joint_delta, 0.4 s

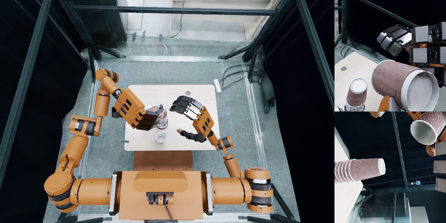R joints 98 -68 -110 -92 -1 -52 50, 350 -99 450, 12 72 -68, -98 -4 -21, 104, tips -129 -34 145, -211 -152 118, -188 -184 116, -163 -211 102. L joints -144 -88 -76 65 -123 -119 -77, 366 85 567, 46 -40 -79, -9 -91 41, 51, tips -131 57 131, -156 127 127, -119 142 128, -93 166 116. Camera 78 -10 1463, 32 -1 -95, 0 -100 2

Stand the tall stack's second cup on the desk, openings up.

R578455397539714578506499t500500500i501500500m500500500r501500500 L500500500500500500500499t500500500i500500500m500500500r501499500
